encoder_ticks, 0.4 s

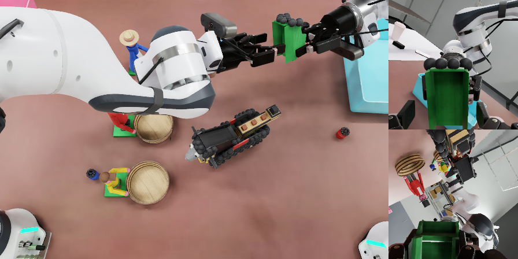R joints 23 36 -23 -102 74 68 67, 480 -230 252, -51 86 -10, -77 -40 50, 49. L joints -55 32 0 -98 -156 145 131, 474 -171 283, 39 -91 -13, -77 -40 49, 74. Camera -4 -1 896, 36 3 -93, 3 -100 -2
2309,2462,1786,884,2892,2823,2812,49,1423,2415,2049,932,270,3703,3542,74

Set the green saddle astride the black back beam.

2310,2462,1786,885,2890,2826,2812,9,1424,2456,2040,988,280,3721,3518,74
